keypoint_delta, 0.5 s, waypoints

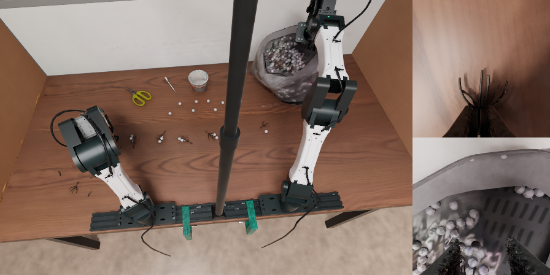R 371 591 796, 13 68 73, 99 0 -17, 33. L -417 860 424, -29 96 -3, 12 7 99, 1. Camera 879, -2 86 51, 100 2 0

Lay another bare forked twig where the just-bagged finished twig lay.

R496500501498501500499501500 L497475508489496513490498522
